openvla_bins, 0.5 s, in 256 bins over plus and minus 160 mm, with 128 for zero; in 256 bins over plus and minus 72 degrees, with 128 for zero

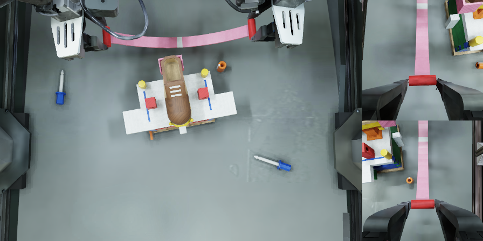R 149 -191 579, -37 12 92, -5 -99 11, 39. L -162 -174 581, 37 6 93, 5 100 -8, 39. Camera 714, -1 -7 -100

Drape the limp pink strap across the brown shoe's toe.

129 165 60 127 129 123 100 128 175 60 128 127 122 101
